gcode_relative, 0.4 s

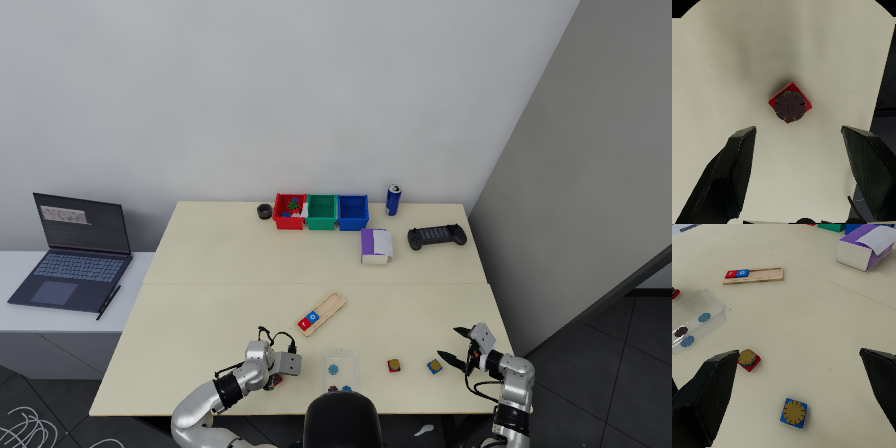R 289 -289 158, 60 68 -41, 71 -69 -11, 84. L 249 181 67, 4 -4 -100, -100 6 -4, 61. Camera -48 17 1029, 65 -2 -76, -3 -100 0

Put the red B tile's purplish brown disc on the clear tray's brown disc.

T2 G91 G1 X0.5 Y0.0 Z-0.3 A0.4 B0.2 C-0.4 S60.3
